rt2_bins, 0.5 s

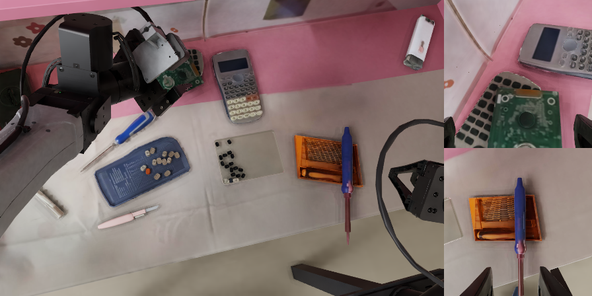R 215 -278 172, 47 -3 -88, -33 -93 -15, 34. L 501 16 65, 43 -72 -54, -90 -40 -18, 87. Camera 203 42 582, 24 -16 -96, -21 -97 10

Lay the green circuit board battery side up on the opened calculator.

0 128 128 128 128 128 128 163 128 128 127 128 129 128 28
